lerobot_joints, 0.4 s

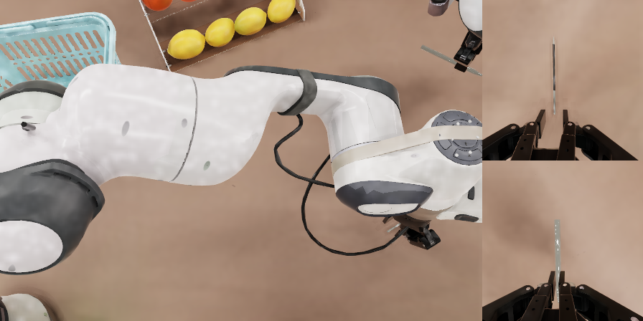R joints 34 23 -13 -116 9 139 -40, 551 -301 96, -1 0 -100, 83 -55 -1, 8. L joints -53 57 -26 -74 26 123 -29, 237 -167 38, -1 1 -100, -81 -58 0, 30. Camera 7 -2 851, 39 14 -91, 8 -99 -12
{"right_j1.pos": 34.1, "right_j2.pos": 23.1, "right_j3.pos": -12.6, "right_j4.pos": -116.1, "right_j5.pos": 9.0, "right_j6.pos": 138.6, "right_j7.pos": -39.9, "right_grip.pos": 9, "left_j1.pos": -53.4, "left_j2.pos": 56.7, "left_j3.pos": -26.4, "left_j4.pos": -73.9, "left_j5.pos": 25.8, "left_j6.pos": 123.4, "left_j7.pos": -28.9, "left_grip.pos": 35}

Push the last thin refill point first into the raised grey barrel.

{"right_j1.pos": 33.5, "right_j2.pos": 21.0, "right_j3.pos": -11.8, "right_j4.pos": -118.8, "right_j5.pos": 8.0, "right_j6.pos": 139.7, "right_j7.pos": -39.6, "right_grip.pos": 0, "left_j1.pos": -53.8, "left_j2.pos": 58.5, "left_j3.pos": -26.2, "left_j4.pos": -71.2, "left_j5.pos": 26.7, "left_j6.pos": 122.9, "left_j7.pos": -27.6, "left_grip.pos": 35}
